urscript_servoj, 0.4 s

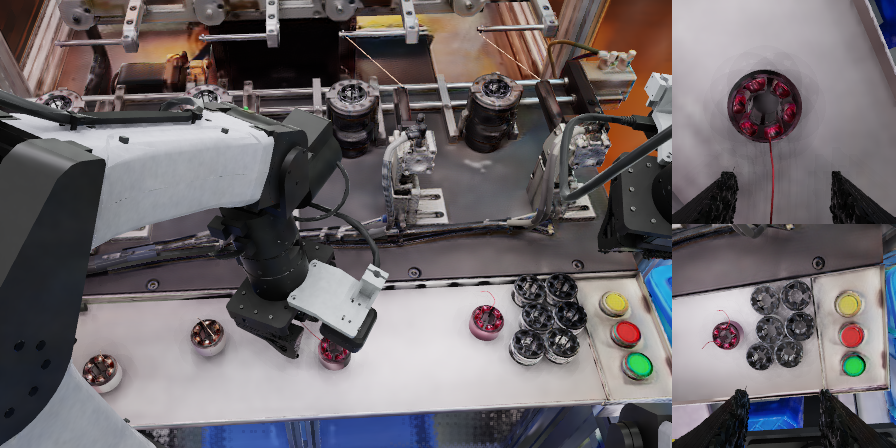R joints -3 57 60 -79 -4 8, 176 -217 181, 24 7 -97, -17 -98 -11, 37. L joints -31 88 50 -54 12 89, 178 77 41, -15 -15 -98, -86 50 6, 48. Camera -117 56 622, 60 -3 -80, -6 -100 0
servoj([-0.0442, 0.9959, 1.0500, -1.3809, -0.0745, 0.1339]) # right
rq_move(156) # right
servoj([-0.5325, 1.5443, 0.8686, -0.9491, 0.2084, 1.5559]) # left
rq_move(126) # left

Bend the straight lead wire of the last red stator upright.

rq_move(154) # right
servoj([-0.5191, 1.5168, 0.8504, -0.9178, 0.2658, 1.5860]) # left
rq_move(125) # left
